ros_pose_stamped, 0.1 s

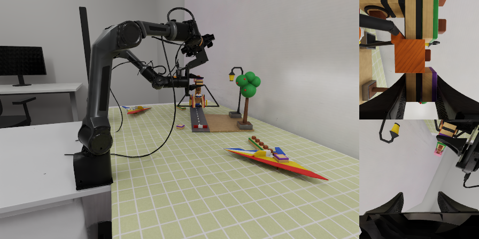R 461 12 371, 59 79 -17, -77 49 -40, 62. L 510 95 216, 99 -11 0, 0 2 100, 31. Camera 32 -842 319, 35 89 -28, 93 -36 1
right_pose: {position: {x: 0.4614, y: 0.0122, z: 0.3711}, orientation: {x: -0.478, y: 0.598, z: 0.163, w: 0.623}}
right_gripper: {position: 0.0621}
left_pose: {position: {x: 0.5097, y: 0.0952, z: 0.2157}, orientation: {x: 0.522, y: 0.478, z: 0.467, w: 0.531}}
left_gripper: {position: 0.0313}

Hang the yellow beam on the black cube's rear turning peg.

right_pose: {position: {x: 0.4615, y: 0.0122, z: 0.3713}, orientation: {x: -0.478, y: 0.598, z: 0.163, w: 0.623}}
right_gripper: {position: 0.0618}
left_pose: {position: {x: 0.5160, y: 0.1100, z: 0.2157}, orientation: {x: 0.522, y: 0.477, z: 0.469, w: 0.530}}
left_gripper: {position: 0.0000}
